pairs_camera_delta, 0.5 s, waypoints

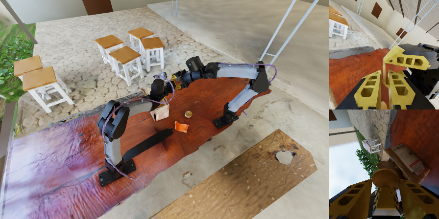R 66 -182 852, -75 11 65, 42 84 35, 49. L 50 -173 848, 52 -59 62, 72 -8 -69, 9. Camera 806, 0 -62 -79

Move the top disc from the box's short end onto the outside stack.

R: position x=+1 y=+2 z=+0 rotation rx=-0.1 ry=+0.0 rz=-0.8 grip=-2 | L: position x=-22 y=+27 z=-13 rotation rx=-1.6 ry=+0.2 rz=+0.8 grip=+21
